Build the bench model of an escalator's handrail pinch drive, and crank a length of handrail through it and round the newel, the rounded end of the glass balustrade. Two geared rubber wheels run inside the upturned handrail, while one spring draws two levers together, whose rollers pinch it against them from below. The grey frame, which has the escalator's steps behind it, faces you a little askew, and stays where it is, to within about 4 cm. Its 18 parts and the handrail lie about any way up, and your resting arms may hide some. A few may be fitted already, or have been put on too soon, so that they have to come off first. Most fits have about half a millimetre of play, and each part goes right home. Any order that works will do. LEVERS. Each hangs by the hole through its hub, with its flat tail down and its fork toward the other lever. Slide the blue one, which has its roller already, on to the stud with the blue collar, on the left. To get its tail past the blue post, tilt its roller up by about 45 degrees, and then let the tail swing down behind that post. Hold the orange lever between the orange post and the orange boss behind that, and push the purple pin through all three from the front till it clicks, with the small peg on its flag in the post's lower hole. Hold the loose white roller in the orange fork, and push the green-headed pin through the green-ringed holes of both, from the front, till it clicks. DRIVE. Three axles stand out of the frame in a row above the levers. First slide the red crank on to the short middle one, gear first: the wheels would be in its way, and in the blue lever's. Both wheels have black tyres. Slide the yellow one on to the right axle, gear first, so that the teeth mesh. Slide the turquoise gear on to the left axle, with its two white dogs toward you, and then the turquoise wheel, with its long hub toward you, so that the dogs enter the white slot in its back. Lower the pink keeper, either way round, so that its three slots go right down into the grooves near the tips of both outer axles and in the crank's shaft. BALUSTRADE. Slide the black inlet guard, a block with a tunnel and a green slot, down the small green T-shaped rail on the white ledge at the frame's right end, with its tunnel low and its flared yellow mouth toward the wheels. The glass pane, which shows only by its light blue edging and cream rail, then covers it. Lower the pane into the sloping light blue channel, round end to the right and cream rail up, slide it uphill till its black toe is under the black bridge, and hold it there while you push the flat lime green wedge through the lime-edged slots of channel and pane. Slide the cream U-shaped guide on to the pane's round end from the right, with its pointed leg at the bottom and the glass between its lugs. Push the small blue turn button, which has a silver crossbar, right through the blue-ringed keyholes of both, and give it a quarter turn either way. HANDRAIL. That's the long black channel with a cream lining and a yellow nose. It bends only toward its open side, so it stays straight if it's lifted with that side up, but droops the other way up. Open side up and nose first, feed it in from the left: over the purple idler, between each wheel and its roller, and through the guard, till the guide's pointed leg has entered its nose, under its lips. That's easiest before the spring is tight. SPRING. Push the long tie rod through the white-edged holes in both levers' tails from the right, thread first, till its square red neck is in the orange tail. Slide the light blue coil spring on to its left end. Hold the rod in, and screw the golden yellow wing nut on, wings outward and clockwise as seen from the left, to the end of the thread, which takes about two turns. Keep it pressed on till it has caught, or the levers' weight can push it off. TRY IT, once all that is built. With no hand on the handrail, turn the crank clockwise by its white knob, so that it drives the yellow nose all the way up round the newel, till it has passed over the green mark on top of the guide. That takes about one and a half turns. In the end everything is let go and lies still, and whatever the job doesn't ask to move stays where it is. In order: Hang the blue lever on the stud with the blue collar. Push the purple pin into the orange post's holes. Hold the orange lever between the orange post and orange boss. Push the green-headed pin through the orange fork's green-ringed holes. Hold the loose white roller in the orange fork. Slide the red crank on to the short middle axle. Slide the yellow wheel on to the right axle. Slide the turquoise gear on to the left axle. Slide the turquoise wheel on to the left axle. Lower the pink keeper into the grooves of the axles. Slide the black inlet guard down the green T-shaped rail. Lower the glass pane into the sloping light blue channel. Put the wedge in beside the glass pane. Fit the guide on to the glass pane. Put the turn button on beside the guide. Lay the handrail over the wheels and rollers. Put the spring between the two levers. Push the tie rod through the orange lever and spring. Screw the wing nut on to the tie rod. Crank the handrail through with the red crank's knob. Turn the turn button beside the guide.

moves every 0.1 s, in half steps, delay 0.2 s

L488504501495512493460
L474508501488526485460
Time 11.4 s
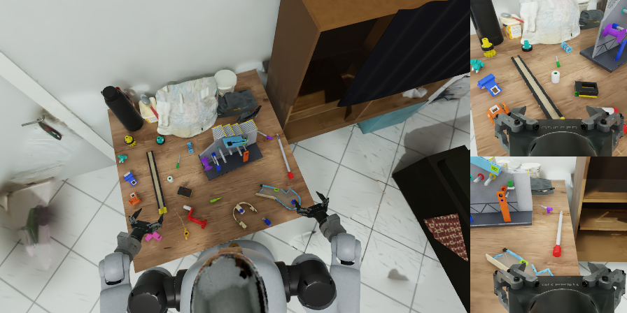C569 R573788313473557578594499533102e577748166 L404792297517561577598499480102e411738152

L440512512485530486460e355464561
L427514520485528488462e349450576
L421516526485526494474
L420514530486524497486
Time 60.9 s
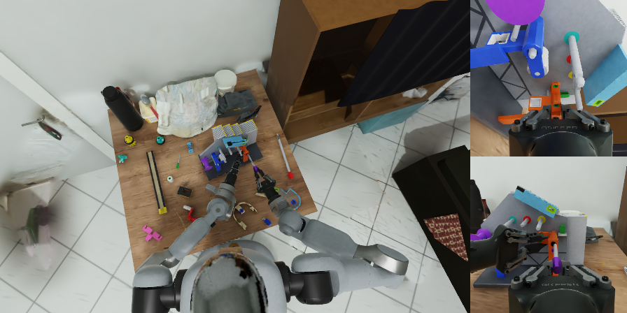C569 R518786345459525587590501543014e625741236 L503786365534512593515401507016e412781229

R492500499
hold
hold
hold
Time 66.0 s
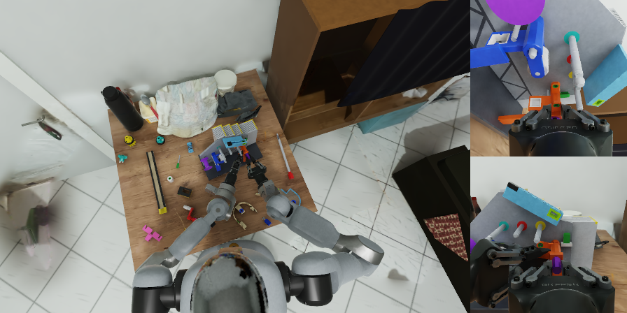C569 R509787361461526588591500541019e613756245 L503786365534512593515401507020e412781229

R504498504
R504498504
R506498505
R506498505
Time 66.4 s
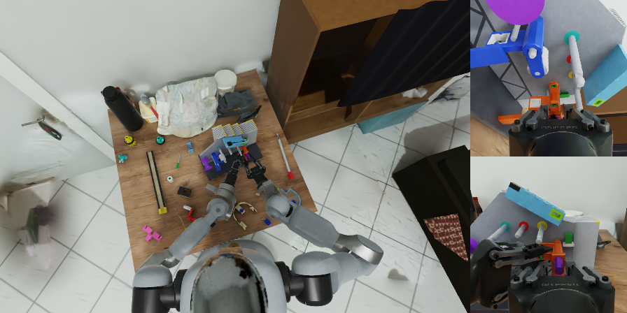C569 R508787361460526588591500541028e613756245 L503786365534512593515401507024e412781229

R511496491 L495500489
R516492478502502500500 L492498479
R521488452 L483496456
R523486434 L479492437
R520486444 L484494444
R530494463494488495500 L506480458503508508500
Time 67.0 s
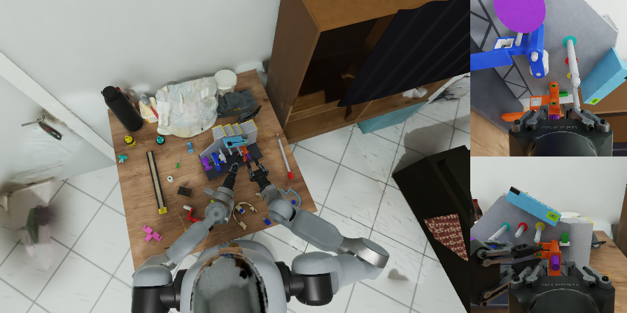C569 R512785356461525589592500540028e617752242 L501785359534512593515401507024e409780225

R545500477491478491500 L522468464508514517500
R565488495492474485500e561382492 L521472472511518525500e467486507
R566478503490470483500e551378495 L514484479513520528500e463482512
R569466511490472485500 L505492487511520527500
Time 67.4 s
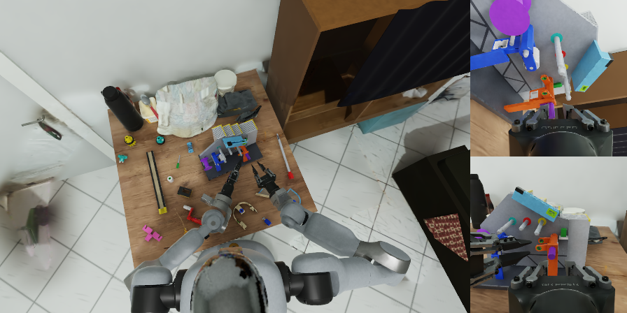C569 R520784348451532581585499552028e628734238 L503781350540512591527404500024e401777222

R571464514491474487500 L503496488511518525500
R557470512495482491500 L503496492508514519500
R557468512493484493500 L505500492506514517500
R556464506490482495500 L503496492508514519500
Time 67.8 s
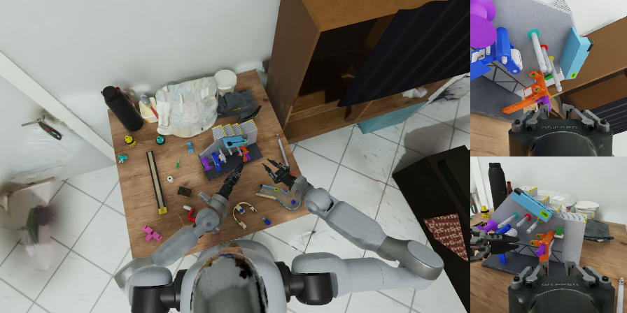C569 R530778350440541569575497567028e634714238 L503780348549512587541409490024e394773225

R567456515493484493500 L501498490510514519500
R565458511492484497500 L503498490510514519500
R563454509492486499500 L503500490508514521500
R563456509492488499500 L501498492508514521500
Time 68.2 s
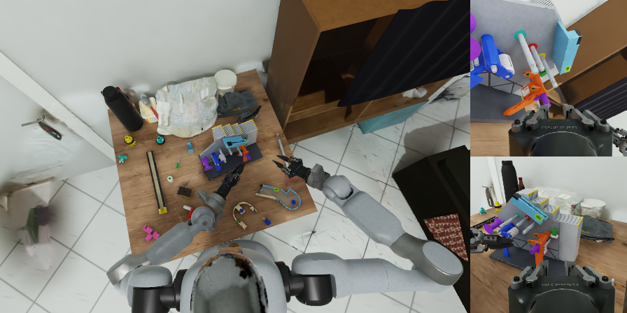C569 R541770350432547557565500576028e636700237 L504779346555514582551416480024e389769228

R558450504490488501500 L501498492508516519500e481484510
R556446502487490505500 L501500492510516519500e483484510
R554444504489492505500 L496498496510512519500
R534470506496496502500 L499500494511516525500
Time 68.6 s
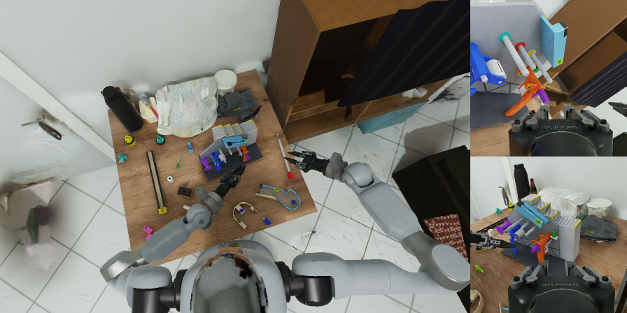C569 R551760350426549546556507582028e636694236 L505779344562518577560426469024e384766232

R513490505 L501500488511520527500
R500504498 L499498490513522530500
R498504498 L499498488513522530500
R498504498 L499498490515522530500
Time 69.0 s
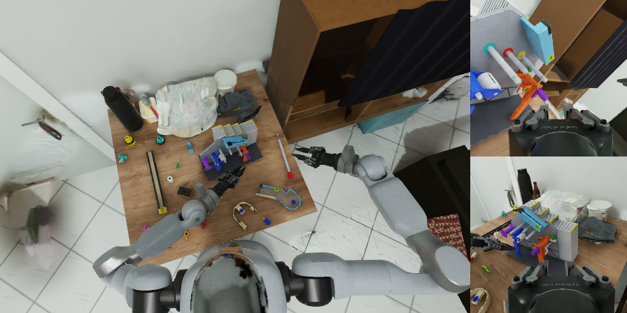C569 R557754351424549543554510584028e636692235 L505779342567523570567441456024e379761236

R498502498 L499500488513522528500
L497502488513522528500
L497502490513522530500
L497502490513522530500e489476525
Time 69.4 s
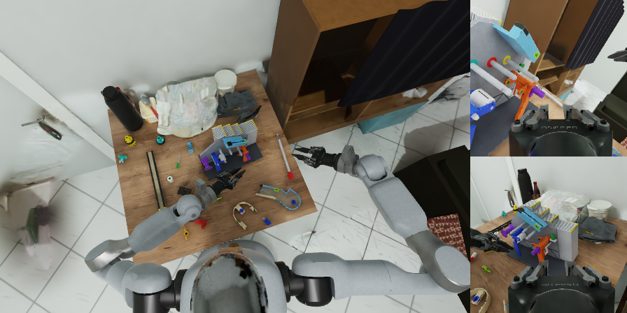C569 R557755351424549543554510584028e636692235 L505779339573533560569463438024e374754242

L497498490515522528500e489474527
L495500489513522528500
L495502489513524530500
L495502489515524530500
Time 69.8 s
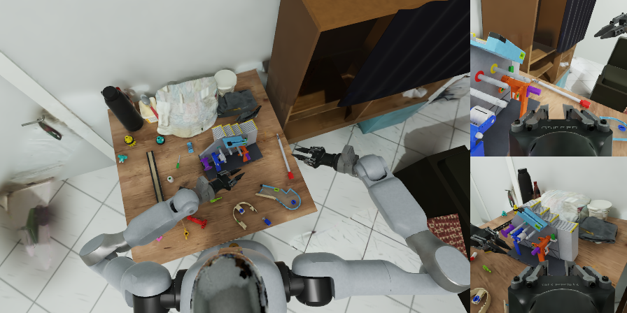C569 R557755351424549542554511584028e636692235 L504780337574541553564481426024e372749247

L493502489515522528500
L493502487513522528500e487450543
L493504487513522528500e489444549
L491504489513524530500
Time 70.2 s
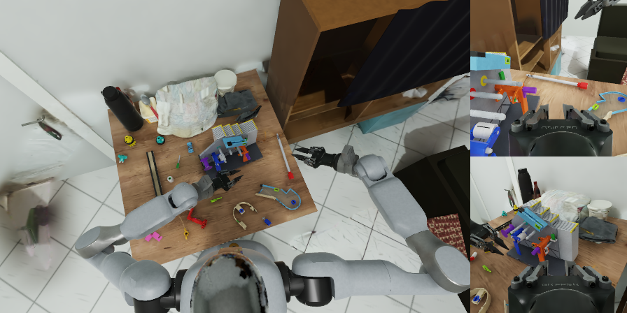C569 R557755351424549542554511584028e636692235 L503780335573551546552501415024e370743254

L491506487513524530500
L491502491513522528500
L494504485513524528500e499446544
L491504487513524528500e499430548
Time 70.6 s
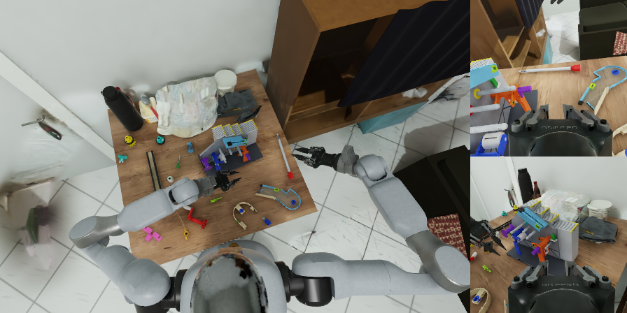C569 R557755351424549542554511584028e636692235 L501781333568562539535519408024e369733263

L489504487513524528500
L487506487513524528500
L487506487513524528500
L483508486513524528500
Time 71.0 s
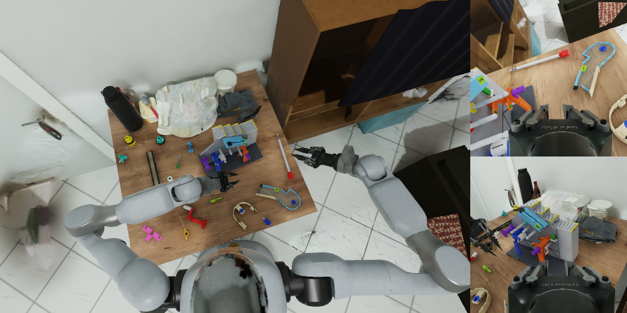C569 R557755351424549542554511584028e636692235 L499782330561571534514533407024e369721272

L483508486513526528500
L483508486511524525500
L483506488510520521500e515440526
L487506491508516517500e514446520
